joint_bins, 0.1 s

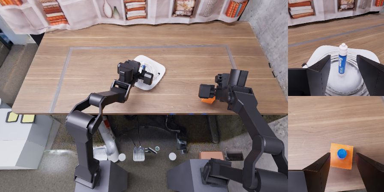R joints -12 80 51 -22 -4 -4, 362 -316 115, 63 -7 -77, -11 -99 -1, 38. L joints -21 116 63 35 3 1, 518 40 104, 86 -39 -31, -42 -91 0, 40. Camera -23 29 775, 48 -1 -88, -1 -100 0

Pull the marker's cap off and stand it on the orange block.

128 128 128 128 128 128 112 128 127 127 127 128 128 118
